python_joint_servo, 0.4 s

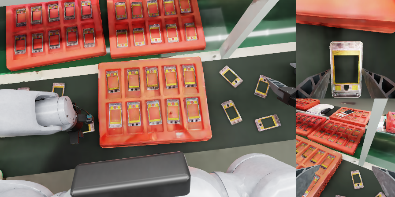R joints 15 57 -10 -128 53 32 51, 249 -396 323, 74 32 -59, 39 -92 -1, 82. L joints 162 40 -110 -125 -54 39 -4, 218 230 40, -1 1 -100, -100 -6 1, 48. Camera 88 -18 831, 26 -3 -97, -12 -99 0
right.servo_j([0.253, 0.996, -0.166, -2.238, 0.923, 0.560, 0.885])
right.gripper.move(0.082)
left.servo_j([2.832, 0.705, -1.916, -2.181, -0.950, 0.677, -0.076])
left.gripper.move(0.048)

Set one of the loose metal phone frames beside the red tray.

left.servo_j([2.961, 0.523, -2.128, -2.175, -1.762, 0.708, 0.492])
left.gripper.move(0.043)
